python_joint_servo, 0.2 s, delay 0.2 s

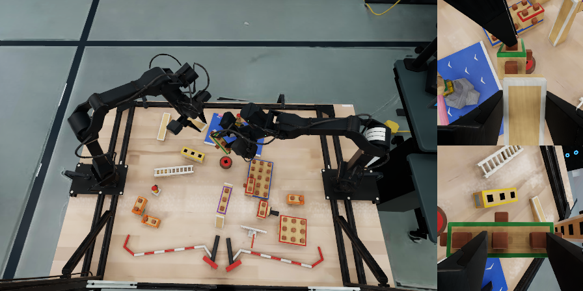R joints -16 97 68 -13 -10 -79, 112 7 180, 5 77 -64, 37 58 72, 45. L joints 39 100 89 -61 37 72, 153 90 209, -33 -56 -76, -78 61 -12, 31. Camera -307 13 1034, 42 1 -91, 2 -100 0
right.servo_j([-0.288, 1.685, 1.195, -0.220, -0.178, -1.384])
right.gripper.move(0.045)
left.servo_j([0.681, 1.749, 1.554, -1.060, 0.652, 1.261])
left.gripper.move(0.031)

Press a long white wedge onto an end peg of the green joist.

right.servo_j([-0.280, 1.702, 1.209, -0.202, -0.176, -1.406])
right.gripper.move(0.000)
left.servo_j([0.662, 1.752, 1.538, -1.025, 0.652, 1.216])
left.gripper.move(0.000)
